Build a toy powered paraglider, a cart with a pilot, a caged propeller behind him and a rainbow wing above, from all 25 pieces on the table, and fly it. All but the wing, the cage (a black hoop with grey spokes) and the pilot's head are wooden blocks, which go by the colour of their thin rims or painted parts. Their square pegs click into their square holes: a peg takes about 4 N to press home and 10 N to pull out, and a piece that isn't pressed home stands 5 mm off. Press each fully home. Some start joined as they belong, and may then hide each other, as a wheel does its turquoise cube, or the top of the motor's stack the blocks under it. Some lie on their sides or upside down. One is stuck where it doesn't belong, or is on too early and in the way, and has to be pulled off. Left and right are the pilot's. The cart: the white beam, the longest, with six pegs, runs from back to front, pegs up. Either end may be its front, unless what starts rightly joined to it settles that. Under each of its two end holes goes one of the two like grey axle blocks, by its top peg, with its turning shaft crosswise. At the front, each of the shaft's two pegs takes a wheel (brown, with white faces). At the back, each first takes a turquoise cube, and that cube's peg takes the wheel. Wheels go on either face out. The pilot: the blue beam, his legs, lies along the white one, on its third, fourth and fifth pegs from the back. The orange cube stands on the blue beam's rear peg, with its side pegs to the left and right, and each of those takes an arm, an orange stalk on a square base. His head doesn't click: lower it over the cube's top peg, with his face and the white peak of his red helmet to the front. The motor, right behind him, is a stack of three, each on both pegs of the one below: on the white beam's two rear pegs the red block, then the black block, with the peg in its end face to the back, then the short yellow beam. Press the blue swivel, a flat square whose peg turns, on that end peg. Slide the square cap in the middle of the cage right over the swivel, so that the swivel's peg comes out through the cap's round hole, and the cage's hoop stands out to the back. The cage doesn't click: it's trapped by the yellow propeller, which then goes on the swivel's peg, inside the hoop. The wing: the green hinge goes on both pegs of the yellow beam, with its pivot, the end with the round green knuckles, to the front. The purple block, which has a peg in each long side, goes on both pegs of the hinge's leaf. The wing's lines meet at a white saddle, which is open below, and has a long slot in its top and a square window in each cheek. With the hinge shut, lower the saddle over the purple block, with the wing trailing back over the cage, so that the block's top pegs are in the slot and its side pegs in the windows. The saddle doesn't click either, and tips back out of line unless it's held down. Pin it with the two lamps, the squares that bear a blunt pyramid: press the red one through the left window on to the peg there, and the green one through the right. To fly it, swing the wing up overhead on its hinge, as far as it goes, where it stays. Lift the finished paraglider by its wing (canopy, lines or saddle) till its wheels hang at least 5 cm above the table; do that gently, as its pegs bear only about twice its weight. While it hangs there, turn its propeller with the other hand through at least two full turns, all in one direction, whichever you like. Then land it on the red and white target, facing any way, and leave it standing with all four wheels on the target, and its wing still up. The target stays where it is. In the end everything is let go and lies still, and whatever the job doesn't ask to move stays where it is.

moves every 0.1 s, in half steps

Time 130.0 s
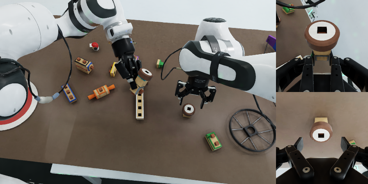C560 R555700344492593463598500480079e594583268 L501665347532546417449435444032e419596310

R495540494
R496540496
R494538499
R492532503
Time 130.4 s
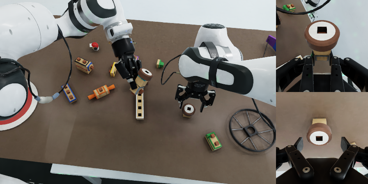C560 R555704342493593463598500479079e594583268 L501665347532546417449435444032e419596310

R490532505
R491532507
R489534507
R489530507
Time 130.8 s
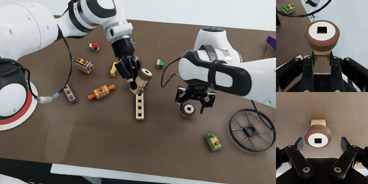C560 R555706341493593464598499479079e594583268 L501665347532546417449435444032e419596310

R487524509
R487518509
R487516509
R487516511
R487516511
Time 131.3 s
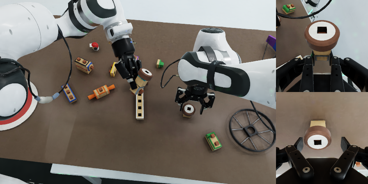C560 R555707341494593464598499479079e593583268 L501665347532546417449435444032e419596310

R487514509
R489510509
R493504509
R495500509498500502460
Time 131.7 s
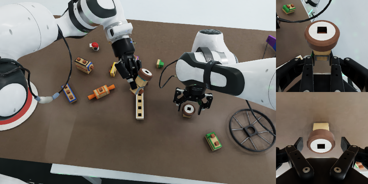C560 R554709342492593463598500479078e591584270 L501665347532546417449435444032e419596310

R499496506498500502460
R502494502498500502460
R504494498498500500460
R504496496498500500460
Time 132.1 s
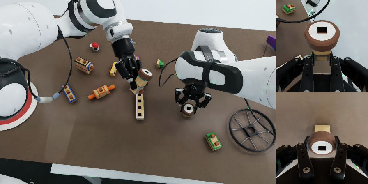C560 R554709343492593463598500479052e591585270 L501665347532546417449435444032e419596310

R503496494498500500460
R501496494498500500460
R502496496
R500496498
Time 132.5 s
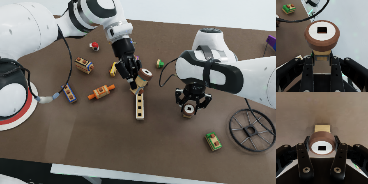C560 R554709343492592462598500479052e591585270 L501665347532546417449435444032e419596310

hold
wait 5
L498494500493494511490
L496490502488486519490
L494486503481480528490
